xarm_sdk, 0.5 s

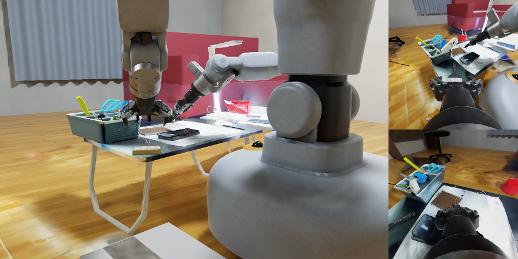R 559 90 44, 65 28 -70, 38 -92 -2, 5. L 342 334 83, 64 -40 -66, -53 -85 0, 101. Camera -443 828 259, 74 -64 -20, -66 -76 0
right.set_servo_cartesian([558.6, 89.9, 43.9, -178.6, -45.2, 21.6])
right.set_gripper_position(39)
left.set_servo_cartesian([342.1, 334.3, 83.0, 179.9, -48.7, -31.9])
left.set_gripper_position(846)

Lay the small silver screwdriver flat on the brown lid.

right.set_servo_cartesian([578.0, 117.6, 34.3, -179.5, -45.5, 24.1])
right.set_gripper_position(0)
left.set_servo_cartesian([342.4, 334.4, 83.1, 180.0, -48.7, -32.0])
left.set_gripper_position(850)
